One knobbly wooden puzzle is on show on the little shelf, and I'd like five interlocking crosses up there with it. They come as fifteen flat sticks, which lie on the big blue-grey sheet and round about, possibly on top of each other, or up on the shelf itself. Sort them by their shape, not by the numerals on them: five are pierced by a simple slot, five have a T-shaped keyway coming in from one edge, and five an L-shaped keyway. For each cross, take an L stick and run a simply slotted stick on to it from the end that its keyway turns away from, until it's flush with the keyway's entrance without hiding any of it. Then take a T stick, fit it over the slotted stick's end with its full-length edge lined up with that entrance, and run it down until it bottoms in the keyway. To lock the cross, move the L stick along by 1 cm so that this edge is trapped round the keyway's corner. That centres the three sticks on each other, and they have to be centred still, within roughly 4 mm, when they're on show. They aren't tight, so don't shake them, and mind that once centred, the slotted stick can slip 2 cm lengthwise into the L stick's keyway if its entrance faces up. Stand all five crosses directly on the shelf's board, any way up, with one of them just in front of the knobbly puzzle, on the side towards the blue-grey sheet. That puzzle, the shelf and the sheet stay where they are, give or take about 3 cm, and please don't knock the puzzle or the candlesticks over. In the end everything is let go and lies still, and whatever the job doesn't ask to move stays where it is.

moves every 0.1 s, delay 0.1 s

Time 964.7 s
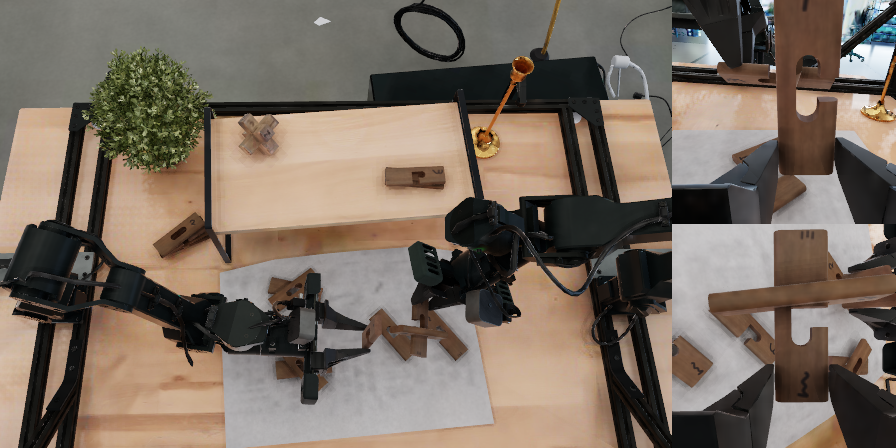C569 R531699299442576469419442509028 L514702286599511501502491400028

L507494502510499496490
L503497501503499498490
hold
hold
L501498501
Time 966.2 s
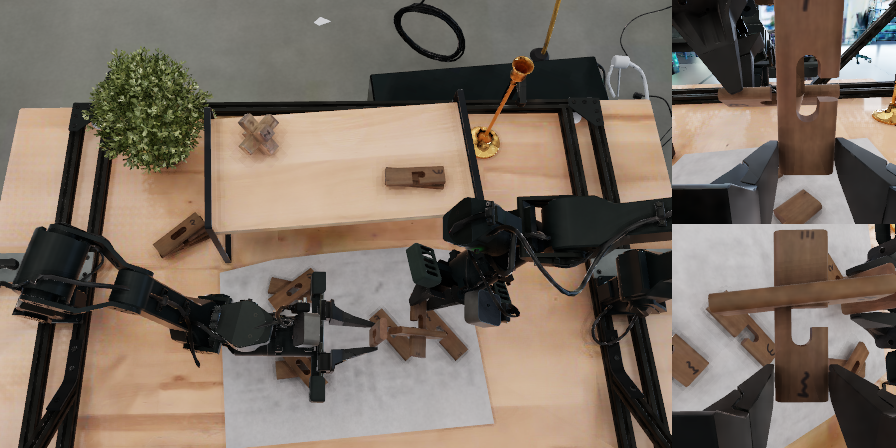C569 R530699298442575469420440505028 L516700287600506503503502400028

R495499500503497503490
R495500500502497503490
R495501500502497502490
R496500500
R497500500
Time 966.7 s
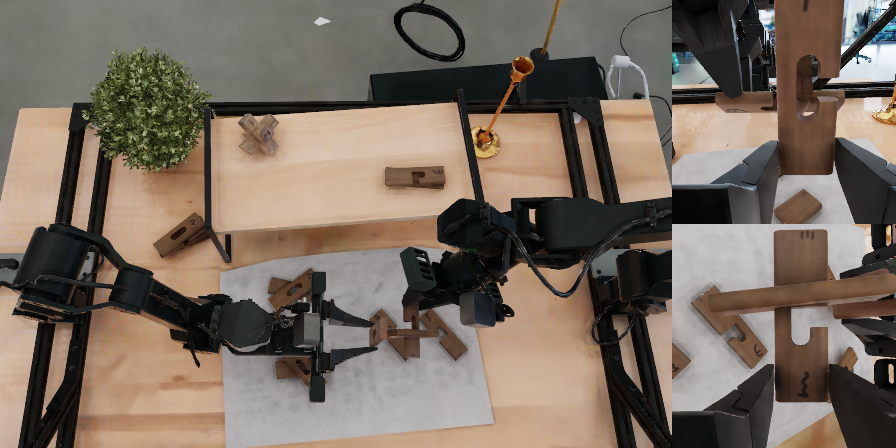C569 R528699298440574469422437499028 L516700287600506503503502400028

R497500500
R497500500
R497500500
R497500501
R498498500500500494490
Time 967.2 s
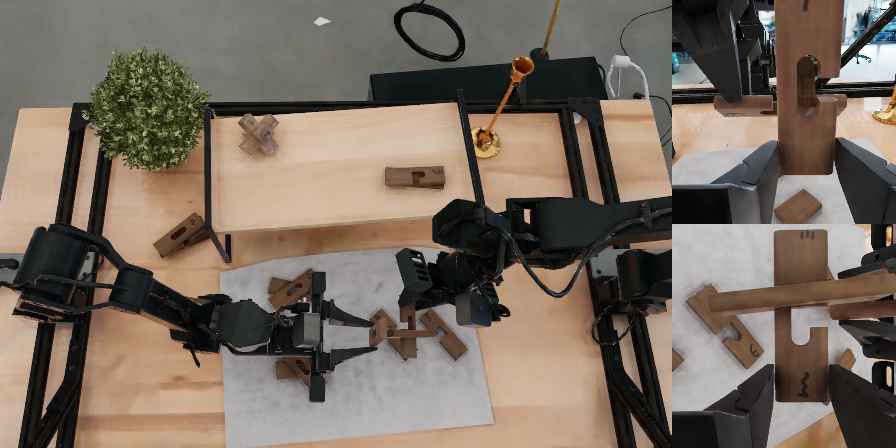C569 R527699298440574469422437498028 L516700287600506503503502400028

R499496500499500488490
R500496500499500488490
R501497500500500487490
R499495500500500486490
R500496500500500487490
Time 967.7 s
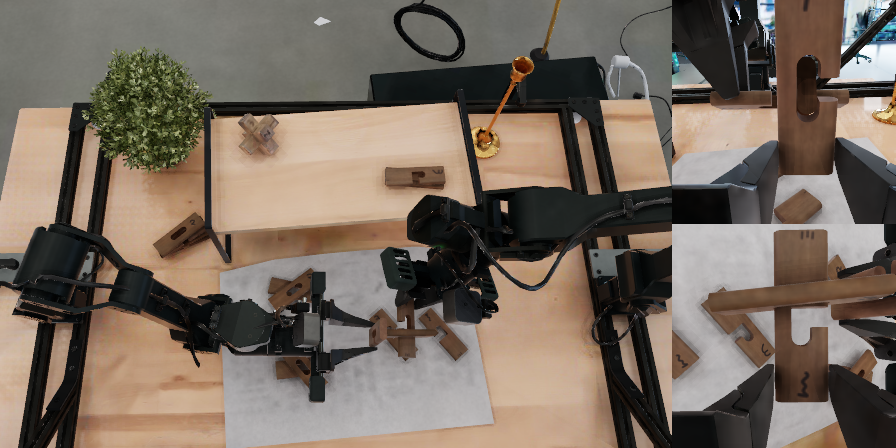C569 R526698298455584469412453498028 L516700287600506503503502400028

R500497500500500488490
R499496501500500488490
R499496501500501487490
R499496500500501488490
R499495500500500489490
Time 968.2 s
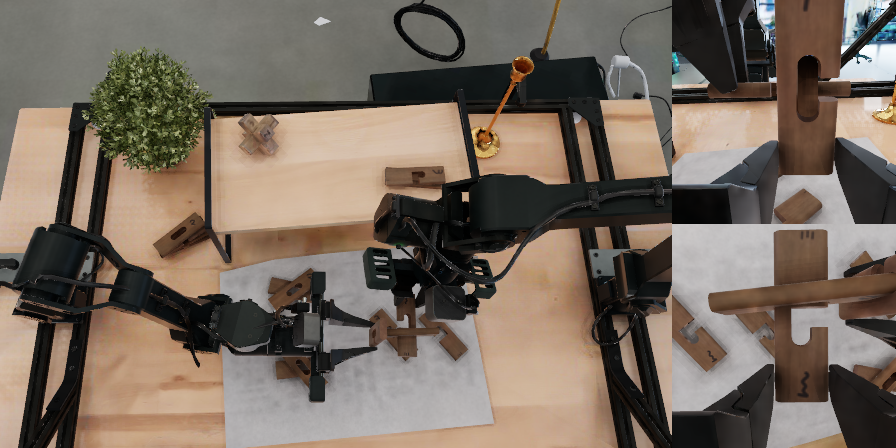C569 R526696298475592469404473498028 L516700287600507503503502400028

R499495500499500489490
R499497501500500491490
R499497500500500493490
R497497500500500495490
R496497500500500496490
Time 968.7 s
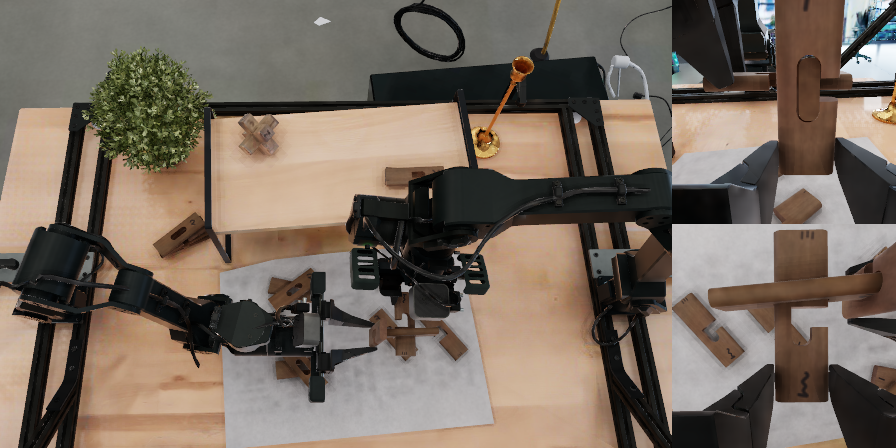C569 R525694298490595469401489498028 L516700287600507503503502400028

R497497500500500497490
R498498498
R498498497
R497498496
R498499498
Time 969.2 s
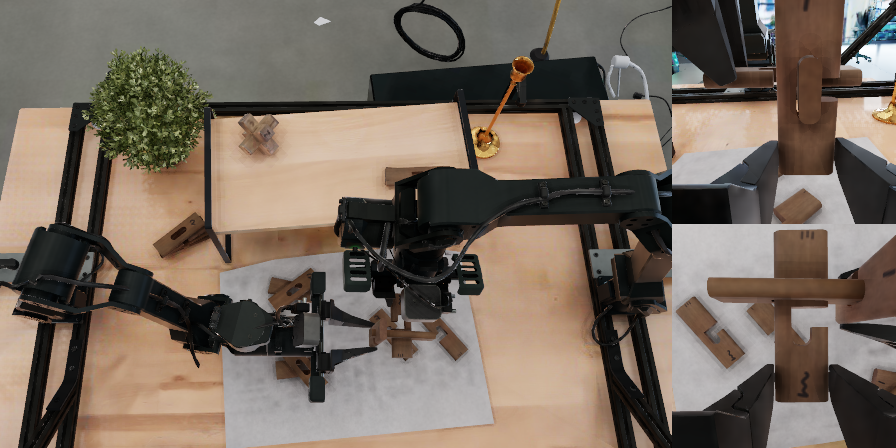C569 R524693297493595469400492498028 L516700287600507503503502400028

R497499499
R496499500
R495499501
R497499501
hold
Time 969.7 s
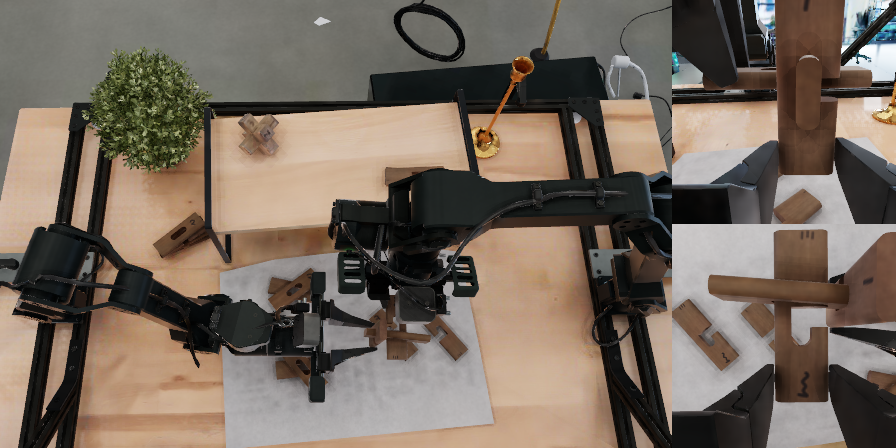C569 R522693297493595469400492498028 L516700287600506503503502400028

hold
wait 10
R500501499 L502501500
R500502498500500501490 L504501501
R500501498 L505500500
L505501500
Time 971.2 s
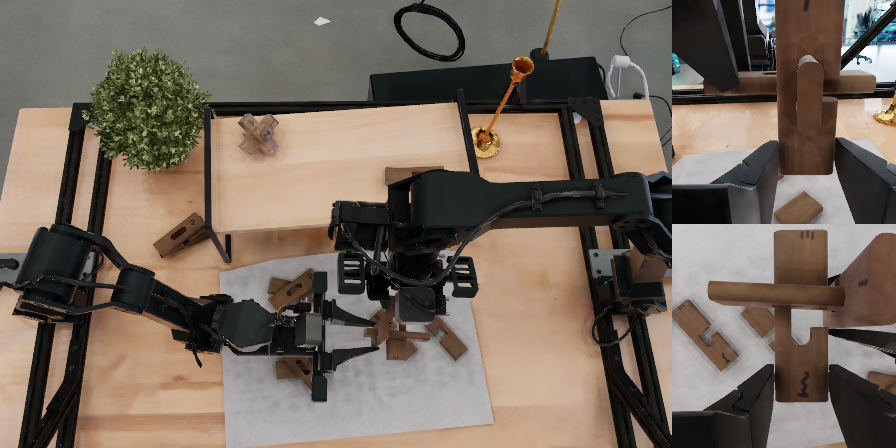C569 R522693296493595469400492498028 L517700287600506503503502400028

L505501500
L504501500
L505501500
L505500500
L505501500
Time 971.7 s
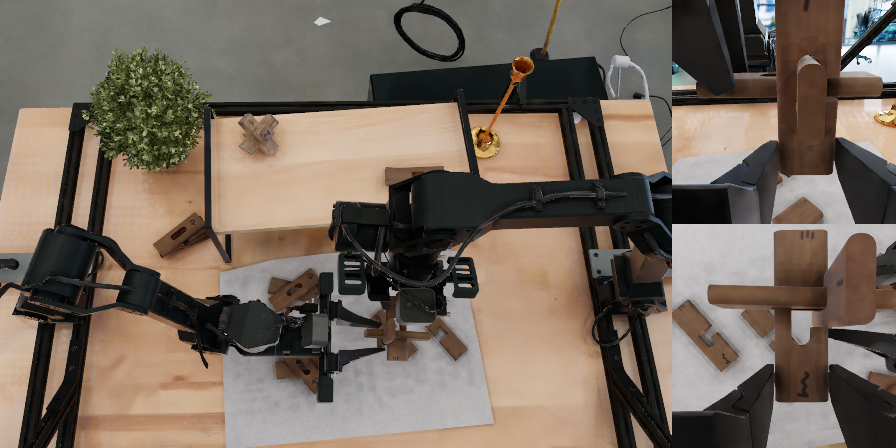C569 R522693296493595469400492498028 L519700287600506503503501400028

L504500500
L505500500
L505501500
L505502500
L503501501
